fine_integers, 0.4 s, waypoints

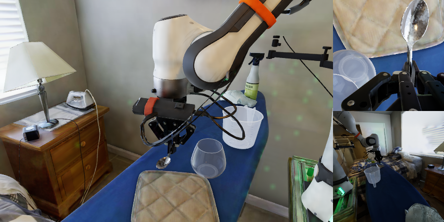R 427 123 77, 0 -2 -100, 99 14 -1, 9. Camera 211 595 425, 40 -82 -41, -90 -44 1
42656,12342,7670,20533,23674,-221,877

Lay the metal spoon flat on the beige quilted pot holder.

42245,22182,4170,17348,25942,-649,4
